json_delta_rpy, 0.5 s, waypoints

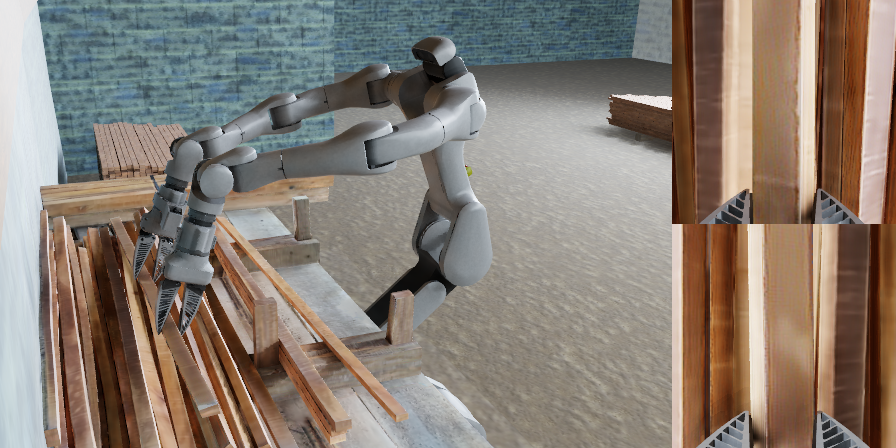R 607 -86 159, 39 6 -92, 92 0 39, 37. L 597 265 183, 33 4 -94, -94 -1 -33, 37. Base. Camera 757 1646 908, -34 -88 -34, -93 36 0

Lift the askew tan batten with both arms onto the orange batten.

{"right": {"position": {"x": -56.3, "y": -5.3, "z": 60.9}, "rotation": {"roll": -2.4, "pitch": 4.3, "yaw": 0.3}, "grip": 0.00}, "left": {"position": {"x": -56.9, "y": -4.9, "z": 48.8}, "rotation": {"roll": -1.8, "pitch": 4.3, "yaw": 0.5}, "grip": 0.00}}
